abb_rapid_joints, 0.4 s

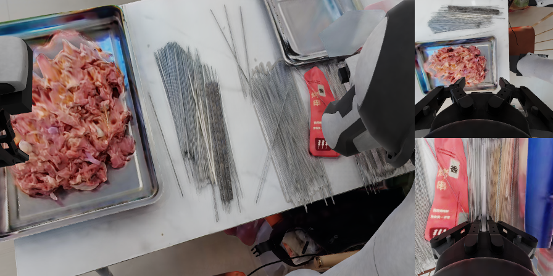R joints 4 15 -33 -152 -30 171 -47, 382 -452 36, 1 -26 -97, 7 -96 26, 10. L joints 1 -41 0 -153 -1 111 45, 329 231 312, 0 -2 -100, -100 -3 0, 85. Camera 59 -33 845, 38 -5 -92, -13 -99 -1
T_ROB_R: MoveAbsJ [4.2,15.1,-33.0,-151.9,-30.4,170.8,-46.5], vmax, fine, tool0;
T_ROB_R: g_MoveTo 10.1;
T_ROB_L: MoveAbsJ [0.8,-41.2,0.2,-152.7,-1.1,111.5,44.5], vmax, fine, tool0;
T_ROB_L: g_MoveTo 85.0;

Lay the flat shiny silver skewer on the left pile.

T_ROB_R: MoveAbsJ [5.3,12.9,-33.8,-152.4,-31.3,169.1,-45.8], vmax, fine, tool0;
T_ROB_R: g_MoveTo 25.1;
